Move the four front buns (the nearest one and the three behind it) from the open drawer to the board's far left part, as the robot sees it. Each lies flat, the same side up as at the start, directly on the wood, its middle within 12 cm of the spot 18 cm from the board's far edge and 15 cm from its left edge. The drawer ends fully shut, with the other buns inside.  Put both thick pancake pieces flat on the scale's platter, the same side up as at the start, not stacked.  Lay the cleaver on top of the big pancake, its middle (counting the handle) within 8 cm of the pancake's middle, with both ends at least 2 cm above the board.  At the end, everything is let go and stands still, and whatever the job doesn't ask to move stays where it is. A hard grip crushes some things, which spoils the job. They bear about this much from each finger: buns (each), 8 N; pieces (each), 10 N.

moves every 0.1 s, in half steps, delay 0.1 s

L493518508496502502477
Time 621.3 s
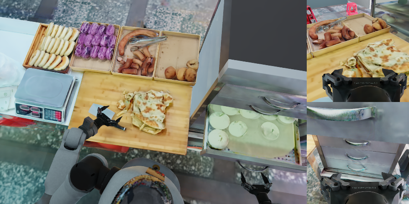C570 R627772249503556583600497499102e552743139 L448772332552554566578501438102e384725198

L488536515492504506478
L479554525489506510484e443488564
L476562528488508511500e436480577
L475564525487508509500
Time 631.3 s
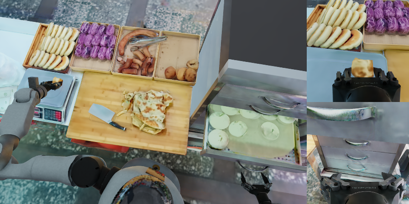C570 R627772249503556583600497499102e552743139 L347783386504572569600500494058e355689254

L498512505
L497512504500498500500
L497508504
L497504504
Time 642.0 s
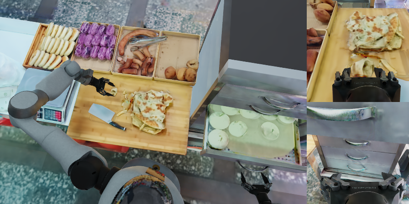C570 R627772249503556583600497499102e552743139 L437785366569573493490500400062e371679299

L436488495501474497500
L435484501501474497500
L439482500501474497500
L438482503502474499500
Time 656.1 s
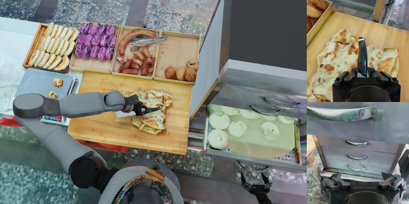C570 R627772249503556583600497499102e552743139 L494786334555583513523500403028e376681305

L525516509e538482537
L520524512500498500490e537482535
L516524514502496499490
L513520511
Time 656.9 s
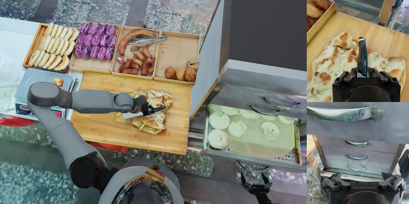C570 R627772249503556583600497499102e552743139 L502792337554583515528500404028e387677316

L506510508
L508510507
L508506507
L505502504
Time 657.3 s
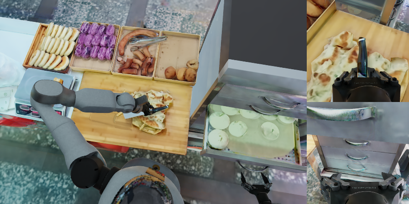C570 R627772249503556583600497499102e552743139 L503794337553583516528500404028e390677318

L502500504e507490505
Le506490503
L502500504
hold
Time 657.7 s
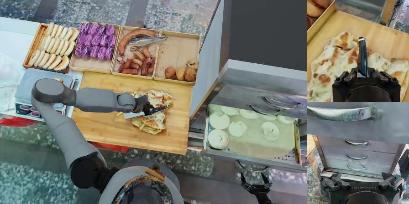C570 R627772249503556583600497499102e552743139 L503794337553583516528500404028e391676319

hold
hold
hold
hold
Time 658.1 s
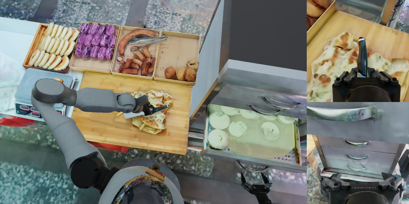C570 R627772249503556583600497499102e552743139 L503794338553583516528500404028e391676319

L500500500500498500525
L500500500500498500525
L500500500500500500522
L498502496500500500507
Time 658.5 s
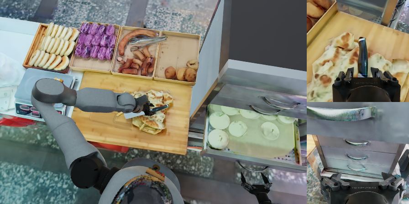C570 R627772249503556583600497499102e552743139 L504794338553583517529501404048e391676319

hold
hold
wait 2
L498456496
L499410494
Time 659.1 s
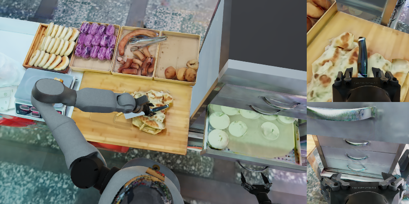C570 R627772249503556583600497499102e552743139 L503793338553583517529501404052e390675318

L531390481501502493540
L553400467502502490540
L566410458502502492539e524454512
L576414455504502491520e543444521
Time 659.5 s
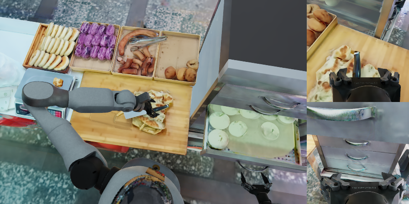C570 R627772249503556583600497499102e552743139 L509774334556581517530500405087e387671315

L577420453505502493509
L574422452502502492500
L578416454504504491500
L576418455504502491500e559438514
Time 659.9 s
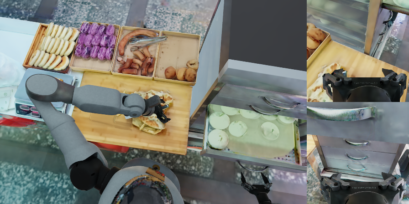C570 R627772249503556583600497499102e552743139 L522760326560578518530500405101e395662319

L578418454504502491500e565430511
L574420456504502491500
L577420457504500491500
L579420456504500491500
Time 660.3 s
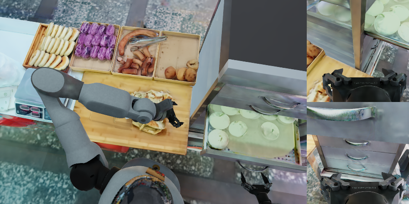C570 R627772249503556583600497499102e552743139 L539742316565574520530499405101e409650321

L577432462505496493500
L572442469505492493500e580450498
L568456471503488494500
L567466476503482496500
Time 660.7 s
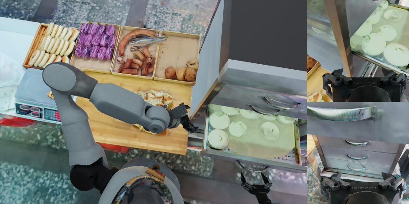C570 R627772249503556583600497499102e552743139 L554730308567570525535500406101e425640322

L564472475503482496500
L568484480503476496500
L562500485501470497500
L544504488500482500500e582532513
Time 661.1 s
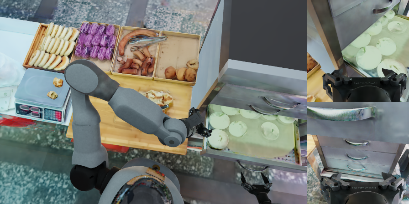C570 R627772249503556583600497499102e552743139 L567726304563568537550500413101e445635321

L536504495500484500500e562552524
L536508495499482498500
L535508488499484498500
L528506497500486500500e550544510
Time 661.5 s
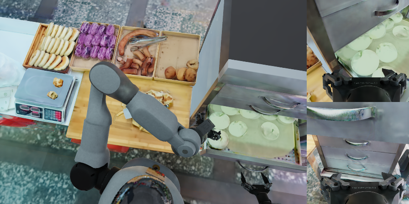C570 R627772249503556583600497499102e552743139 L574728303558568545561500421101e460641322

L523504497500490500500e541554517
L516508496
L512506501
L510508502499498498500
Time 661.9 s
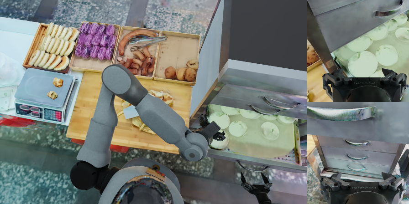C570 R627772249503556583600497499102e552743139 L578730303555568548565501424101e468648324

L510510502e512532510
L508510502e511534512
L505510502
L505502502
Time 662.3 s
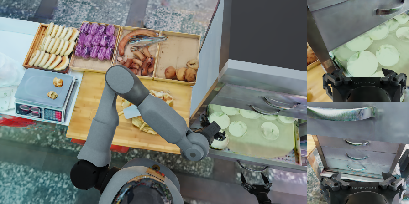C570 R627772249503556583600497499102e552743139 L579732303555568548566500425101e469652325

hold
hold
hold
L510516506498506505500
L517530511494510510500
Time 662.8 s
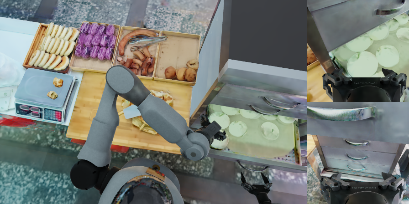C570 R627772249503556583600497499102e552743139 L580732303555569547565500424101e469653325

L513526516495506507500
L510520515496502502500e497538515
L509520509496502502500e499542514
L508520507
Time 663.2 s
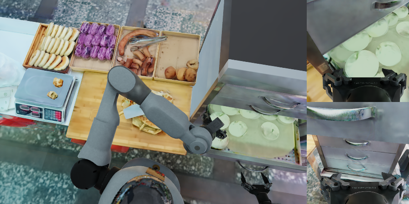C570 R627772249503556583600497499102e552743139 L582738305554572543562501421101e469657327

L509510509498502501500
L507510505
L506512506e501524506
L505512504498502501500e501526506
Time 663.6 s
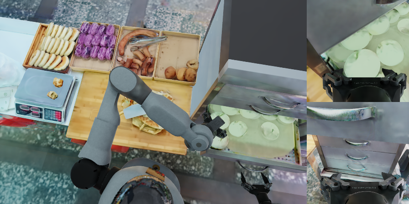C570 R627772249503556583600497499102e552743139 L584741306554573541561500420101e469661328

L504512503
L506504506
L504502503500500500490
L501502502501500502490
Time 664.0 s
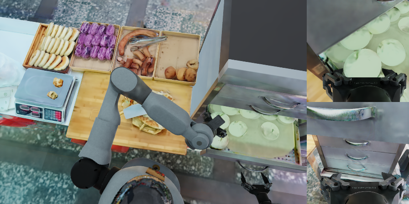C570 R627772249503556583600497499102e552743139 L585742307554574540560500420100e469664329

L502500499501500502493
hold
Le497508504
Le497510504
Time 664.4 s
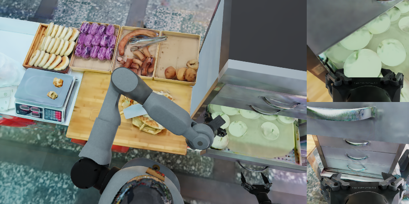C570 R627772249503556583600497499102e552743139 L585743307553574541560501420093e470664329

hold
hold
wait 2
L500500500500500500505
L500500500500500500505
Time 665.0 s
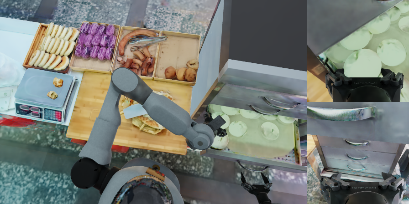C570 R627772249503556583600497499102e552743139 L585743307553574541560501420094e470665329

L500500500500500500496
L499500503500500500493
L499500503500500500494
hold
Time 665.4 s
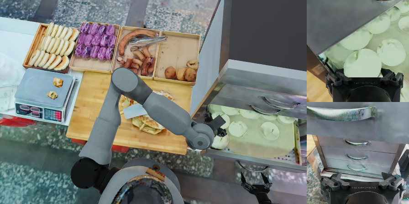C570 R627772249503556583600497499102e552743139 L585742307553574540560501420093e470665329

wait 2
L496486493
L494472485
L488442486
L484424491
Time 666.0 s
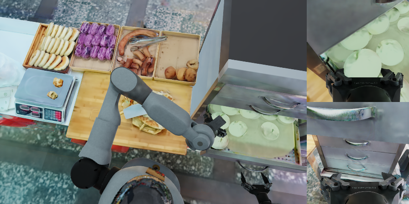C570 R627772249503556583600497499102e552743139 L583739305553575540560501420092e469663329

L485430497
L487448498
L493474499
L500488500
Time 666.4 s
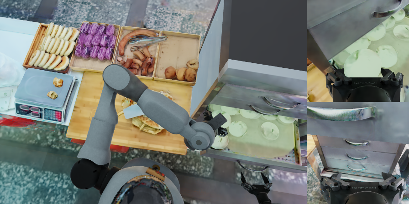C570 R627772249503556583600497499102e552743139 L581728305553574540560500420092e465658329

hold
hold
L478496501500510500500
L455494501500520500500
L437492509502522499500
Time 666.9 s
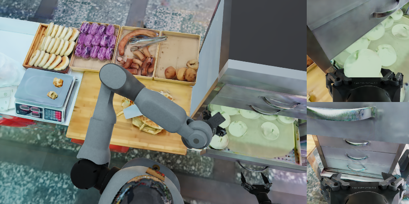C570 R627772249503556583600497499102e552743139 L578727305555575538556500417092e460658329

L430496505500520500500
L430498508500520500500
L432500513499512498500
L431504519499506498500
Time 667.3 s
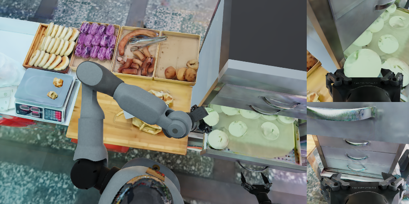C570 R627772249503556583600497499102e552743139 L564726308560574530545500411092e440660332

L433508519
L434514526500498500500e422492485
L436516529500492500500e431488480
L436512534503490501500
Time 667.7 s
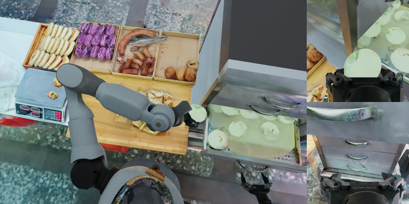C570 R627772249503556583600497499102e552743139 L550728313560574530545500411092e423662331

L441516534500486500500
L443518537500482500500
L444518539500480500500e452500482
L444520539500478500500e456498480
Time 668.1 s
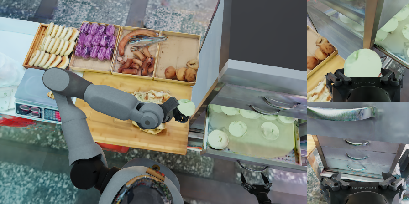C570 R627772249503556583600497499102e552743139 L538732321556574537554500416092e411663327

L443518542500478500500
L443520542500478500500
L445518542500476500500
L445522541500476500500
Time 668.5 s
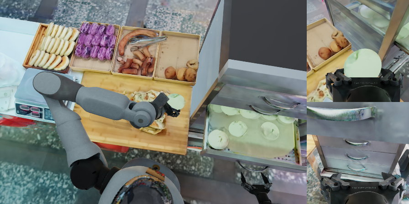C570 R627772249503556583600497499102e552743139 L527735331550574545567500426092e402665324

L445520541500478500500
L442522540500478500500
L445520541500476500500
L445522541500476500500
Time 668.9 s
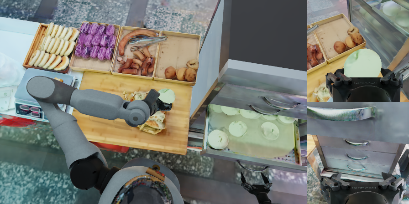C570 R627772249503556583600497499102e552743139 L516740340541574553579500438092e395668320

L445520541500478500500
L442522540500478500500
L443520542500478500500
L442522540500478500500e473504478
